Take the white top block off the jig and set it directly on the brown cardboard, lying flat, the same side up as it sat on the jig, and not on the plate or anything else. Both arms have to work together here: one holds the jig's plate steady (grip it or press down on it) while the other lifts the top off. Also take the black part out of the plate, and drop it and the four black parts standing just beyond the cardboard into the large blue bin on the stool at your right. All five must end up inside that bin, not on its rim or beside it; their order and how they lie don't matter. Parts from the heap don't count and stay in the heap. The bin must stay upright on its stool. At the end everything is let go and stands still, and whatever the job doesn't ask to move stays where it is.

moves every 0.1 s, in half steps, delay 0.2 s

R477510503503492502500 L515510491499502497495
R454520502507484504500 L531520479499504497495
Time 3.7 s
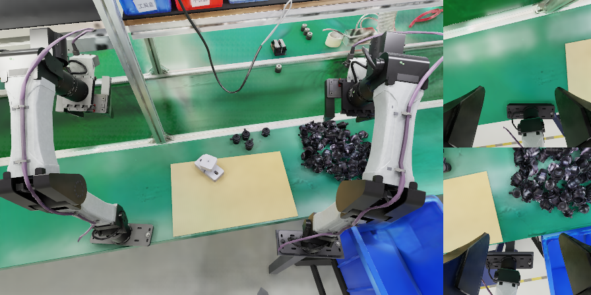C557 R585634361503587549600498496087 L408633366502587548600501494087

R430528504513476506500 L545526469500506496492
R417520505521472508500 L557518465506506494494
R411514511524472510500 L559514466510504492491
R411514516526472511500 L557518469508504491494
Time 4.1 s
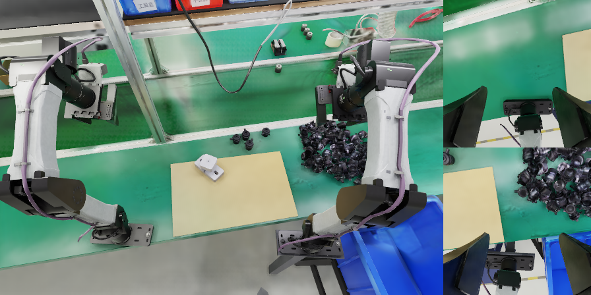C557 R578641361498587549600499506087 L414639362506590544600499490078

R409520519525472513500 L556522473505504491491
R411522518524472515500 L557526476505504491494
R410518520526472516500 L559528480506504490490
R409516519526472516500 L556528481506502490493
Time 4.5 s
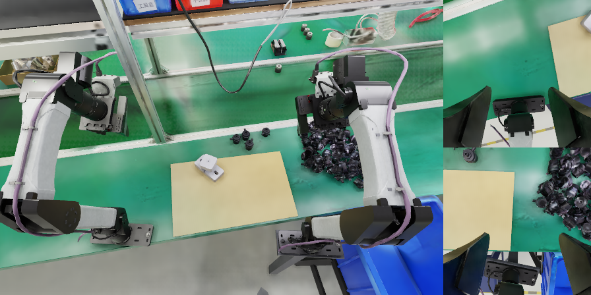C557 R565646361487583554598501522087 L423644355512590543599494484067

R407516518526472516500 L558526486507502488490
R407514518526472516500 L557528491507504488494
R409514519526472516495 L560530494507504488490
R409514519525472517495 L560532497506506487493
